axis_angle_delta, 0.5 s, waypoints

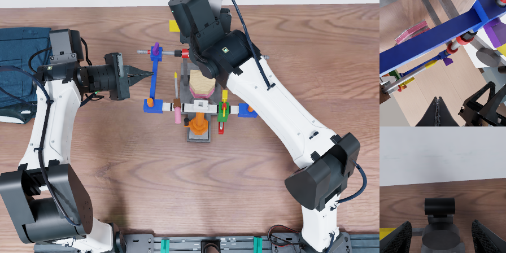R 500 16 301, 86 -6 -50, -6 -100 0, 51. L 387 149 231, 31 -87 -39, 86 8 50, 0. Camera 22 55 891, 33 0 -94, -1 -100 0

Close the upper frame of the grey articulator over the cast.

right position: 2.9 -0.4 -1.4; rotation: 0.13 -0.73 -0.67 0.7; gripper: 5.2
left position: 0.0 0.0 -0.1; rotation: -0.13 0.98 -0.16 0.1
